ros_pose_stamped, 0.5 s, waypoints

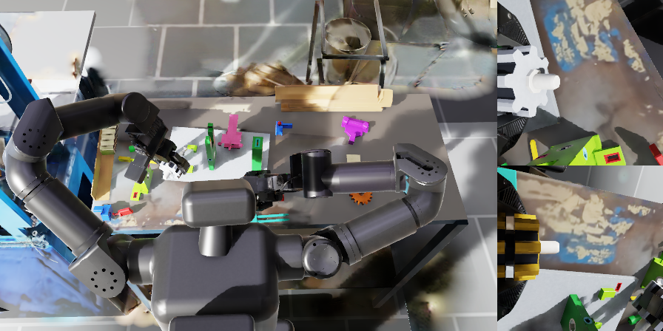R 314 -67 61, 30 52 -80, 93 4 37, 74. L 390 155 107, 12 -17 -98, 44 89 -10, 74. Camera -323 -65 1276, 52 -1 -85, -2 -100 0
right_pose: {position: {x: 0.3144, y: -0.0670, z: 0.0613}, orientation: {x: -0.621, y: -0.717, z: -0.311, w: 0.061}}
right_gripper: {position: 0.0742}
left_pose: {position: {x: 0.3898, y: 0.1549, z: 0.1067}, orientation: {x: 0.221, y: 0.970, z: -0.069, w: 0.080}}
left_gripper: {position: 0.0743}

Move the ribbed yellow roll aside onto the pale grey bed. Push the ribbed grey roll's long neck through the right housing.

right_pose: {position: {x: 0.3218, y: -0.0073, z: 0.0639}, orientation: {x: -0.616, y: -0.721, z: -0.312, w: 0.056}}
right_gripper: {position: 0.0604}
left_pose: {position: {x: 0.4027, y: 0.1489, z: 0.1047}, orientation: {x: 0.298, y: 0.948, z: -0.085, w: 0.075}}
left_gripper: {position: 0.0605}
